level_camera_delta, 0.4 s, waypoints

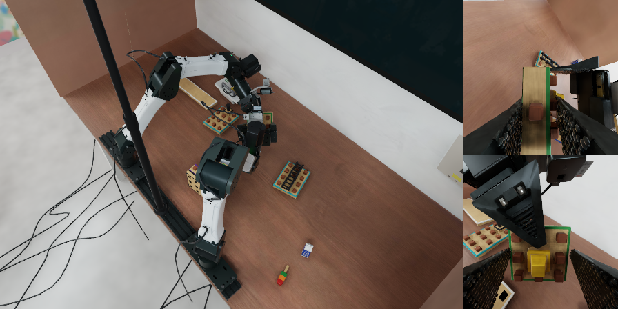R 106 926 806, 21 31 93, 97 -20 -16, 90. L 107 919 846, 54 59 -61, -24 -58 -78, 43. Camera 1070, 0 81 59, 100 0 0

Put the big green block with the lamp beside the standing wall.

R494486487500500501501 L486485503508505497457
